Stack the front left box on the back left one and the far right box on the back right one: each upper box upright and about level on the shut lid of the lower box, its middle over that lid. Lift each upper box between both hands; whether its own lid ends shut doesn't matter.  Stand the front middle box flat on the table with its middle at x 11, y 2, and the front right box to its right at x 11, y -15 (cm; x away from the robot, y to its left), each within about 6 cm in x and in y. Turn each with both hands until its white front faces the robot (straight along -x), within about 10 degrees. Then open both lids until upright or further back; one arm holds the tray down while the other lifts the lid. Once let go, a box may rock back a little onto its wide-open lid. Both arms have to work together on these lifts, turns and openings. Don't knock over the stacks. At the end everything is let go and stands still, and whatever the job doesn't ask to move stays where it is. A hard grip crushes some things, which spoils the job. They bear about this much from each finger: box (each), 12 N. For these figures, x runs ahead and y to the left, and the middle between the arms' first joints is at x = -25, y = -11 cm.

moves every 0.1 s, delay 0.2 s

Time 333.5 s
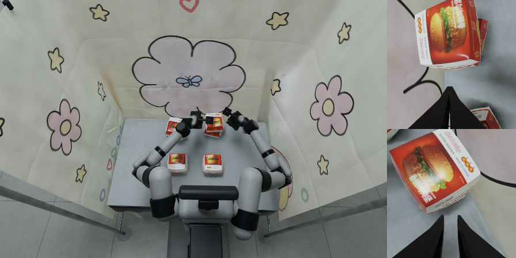C560 R551792431456579543549481585016e597744326 L511787428542581540492548412000e437751337

R500505467509494497524e518506465 L493498473506502503500
R506508479505498497506 L493501484504501503500
R505509480504499500507 L493504484503501502500
R500503478507499502506 L493503480504501501500
R495506469506497503500 L494507473504502501500
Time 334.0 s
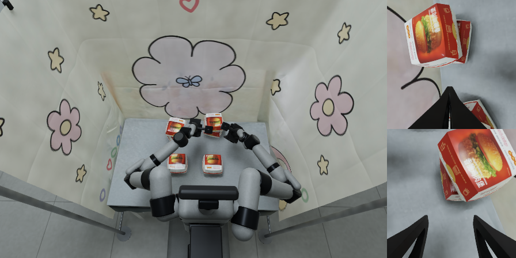C560 R547796415454576546540471587054e604746311 L509785418541579546487555417000e429752329

R500510478 L494508484
R500508482502501504500 L494510485502501501500
R494502480504501508500 L495511481502502500500
R488508470503500510500 L496515475501503500500
R489514467500502511500 L496519474500503500500
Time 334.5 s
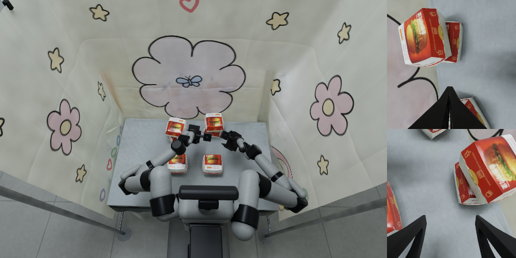C560 R543797403446567550540468586058e608746301 L508787408543576549484559421000e423753322

R490511470500504513500e506496481 L496519475501502499500
R493507479500503510500e505494488 L496516481
R496508478499505510500 L497518479499502499500e490493490
R493508473499507514500 L498518477499502498500e489491489
R496509479498505509500 L497513483
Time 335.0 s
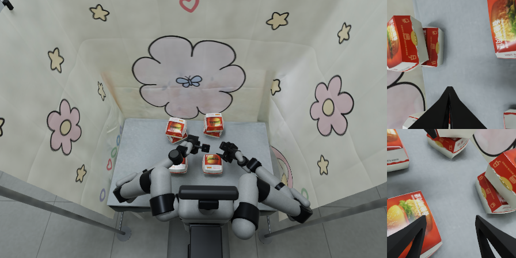C560 R535800389434554552549478584058e610746292 L507796397546575547483560422000e418753314

R502510478498506507500e505490492 L497512481498500498500
R503504475499509511500e508485493 L499514475498501496500
R502507478498506508500 L498514478498501497500
R508512476497507505500 L497513478498499498500e492489494
R514505476499510505500 L499508476498499497500e491487495
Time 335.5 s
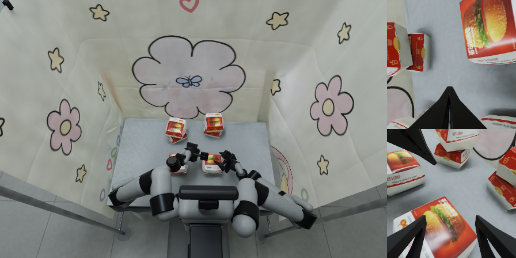C560 R532803376429540558561492579058e612743286 L506802387550574545484559421000e415751309

R513508472498509505500 L496508478498499498500
R513509476498507502500 L494504485499498498500
R515505484499506500500 L497503485499498498500
R513504487499505499500 L498502487e495487502
R511503490500504499500 L497502490499498500500e495485506
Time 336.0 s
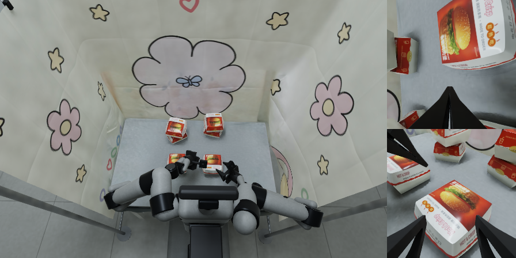C560 R536805364435535567572501569058e615736286 L506806377554572544487558420000e412748306

R509503491500503500500 L494500497
R508502494500503499500 L492501500
R508502496 L495502496499499500500
R507502496501502499500 L495502496e497487506
R506502497 L496502496e497486509
